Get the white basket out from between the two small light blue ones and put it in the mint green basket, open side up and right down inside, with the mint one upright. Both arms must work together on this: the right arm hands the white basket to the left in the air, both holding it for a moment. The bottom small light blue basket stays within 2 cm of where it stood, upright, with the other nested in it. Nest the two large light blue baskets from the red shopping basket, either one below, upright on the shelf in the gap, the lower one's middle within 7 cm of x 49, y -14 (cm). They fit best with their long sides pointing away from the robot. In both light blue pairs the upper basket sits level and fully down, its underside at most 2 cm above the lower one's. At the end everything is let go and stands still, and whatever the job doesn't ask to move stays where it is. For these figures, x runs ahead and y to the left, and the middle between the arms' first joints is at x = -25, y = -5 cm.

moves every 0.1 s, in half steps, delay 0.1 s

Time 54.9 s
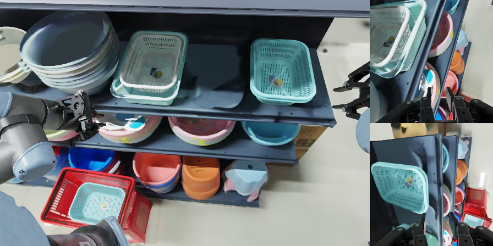C559 R593627343473585546485543411041 L426664351533584542525535410029

L438704452476456500500
L441710463476458500500
L444712469476458500500
L444714471476458500500
L445716472476458500500
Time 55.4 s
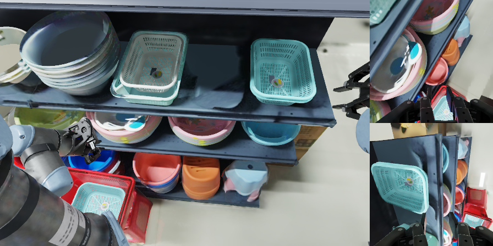C559 R593627343473585546485543411041 L416694344524590538545524414029

L445716472476460500500
L445718472476460500500
L444718473478460501500
L444718473478460501500
L445718472478458501500
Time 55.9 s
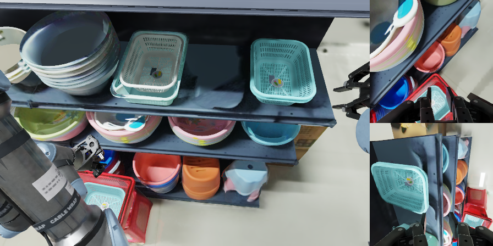C559 R593627343473585546485543411041 L407726341516594531563514423029

L445718472477458502500
L445720472476458500500
L445720472476458500500
L445720472476460500500
L445718472476460500500
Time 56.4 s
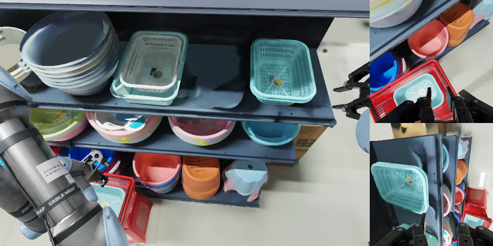C559 R593627343473585546485543411041 L399759338510597522578506437029

L445718472477460502500
L445718472478460501500
L447718472478460499500
L447718472478458499500
L447718472476458500500
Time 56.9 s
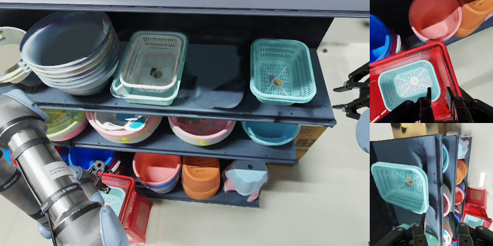C559 R593627343473585546485543411041 L390791335506599512589500455029

L447714472476460500500
L450710473476460500500
L458678475480468500500
L466648478485472500500
L477600484489482501500
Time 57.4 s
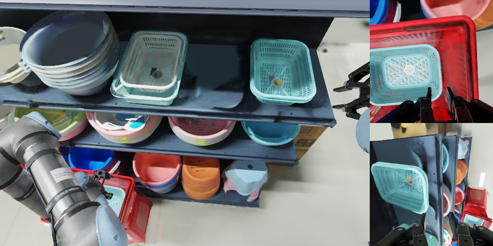C559 R593627343473585546485543411041 L382822331505600502596496474029

L488562488494488501500
L494534492496494500500
L498518492
L499510494
L501506493
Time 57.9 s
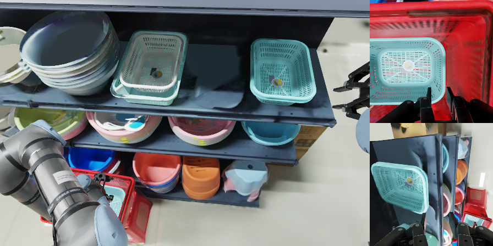C559 R593627343473585546485543411041 L380831330504600499598496480029

L502504495
L501502497
hold
hold
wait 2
L506520499500500500534
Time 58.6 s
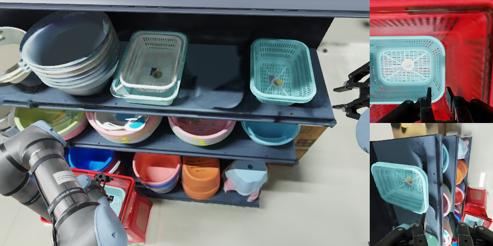C559 R593627343473585546485543411041 L380832330504600498598495480029

L510540498501500497534
L514580498501500497534
L518612496500502496534
L516638497501502497524
L514654498501502497509
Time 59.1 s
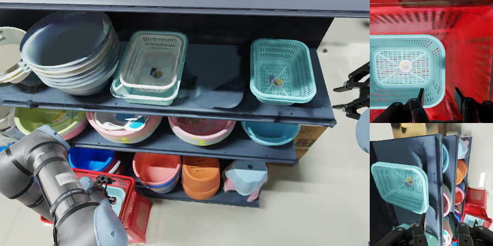C559 R593627343473585546485543411041 L381840329505600498598494480058

L512656497
L510654498
L510632498
L508612498
L506592499
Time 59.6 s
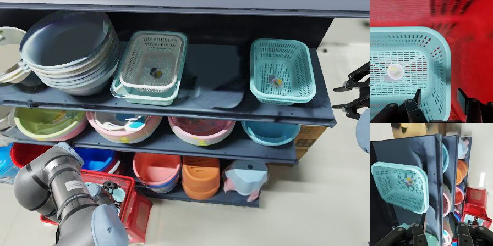C559 R593627343473585546485543411041 L382863329506600499598494480063

L506582499
L504570500
L504562500
L504544500
L504528500
